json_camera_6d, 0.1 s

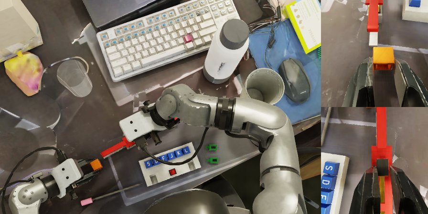R -55 66 940, -52 46 72, -49 -85 19, 14. L -159 142 952, 75 -31 59, 50 85 -19, 22. Camera 984, 0 -20 -98
{"right": {"position": [-0.055, 0.066, 0.940], "rotation": [-0.702, 0.251, -0.666, -0.487, -0.852, 0.192], "gripper": 0.014}, "left": {"position": [-0.159, 0.142, 0.952], "rotation": [0.437, -0.436, -0.787, 0.496, 0.846, -0.193], "gripper": 0.022}}

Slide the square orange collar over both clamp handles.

{"right": {"position": [-0.047, 0.063, 0.954], "rotation": [-0.717, 0.290, -0.635, -0.503, -0.845, 0.182], "gripper": 0.000}, "left": {"position": [-0.160, 0.139, 0.950], "rotation": [0.433, -0.434, -0.790, 0.502, 0.844, -0.188], "gripper": 0.009}}
